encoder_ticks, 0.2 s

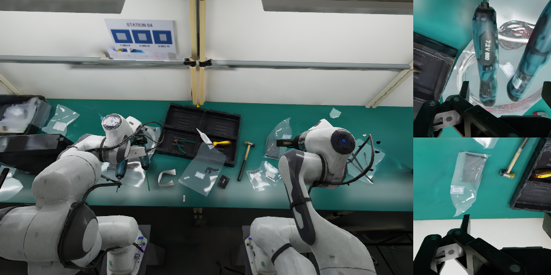R joints -4 -63 -8 -161 -3 125 -10, 344 -391 381, 46 1 -89, 0 100 1, 88. L joints 4 -21 -6 -159 3 150 -21, 422 323 184, 21 5 -98, -25 97 0, 88. Camera -99 -24 1189, 50 -2 -87, 0 -100 2
2003,1333,1952,218,2017,3474,1940,88,2088,1807,1979,234,2088,3760,1813,88

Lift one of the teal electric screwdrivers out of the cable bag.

2003,1333,1952,218,2017,3474,1940,88,2099,1852,1966,258,2096,3774,1784,88
